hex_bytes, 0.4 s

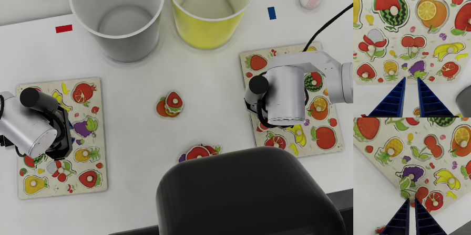R 218 1050 227, 9 99 10, 87 -3 -49, 11. L -255 1044 186, 5 99 10, -18 -9 98, 24. Camera 1112, 0 98 21, 100 0 0

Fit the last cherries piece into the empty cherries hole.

9F18F68AD8017D7450FFF7987837DA858828808C1C
